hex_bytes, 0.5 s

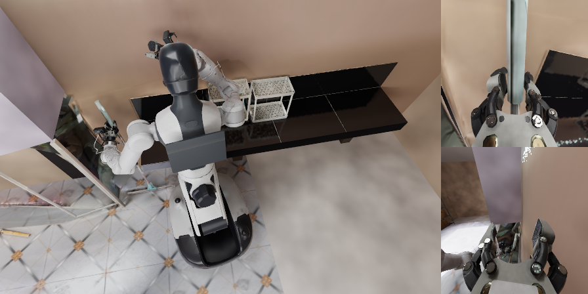R -389 759 1092, -96 -29 -2, -3 4 100, 80. L -778 1294 1043, -8 -29 95, 98 -21 2, 32. Camera 1480, -1 84 54, 100 1 0

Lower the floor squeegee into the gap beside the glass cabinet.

80080080080080080055D6D6785A4283175F7F0FFF
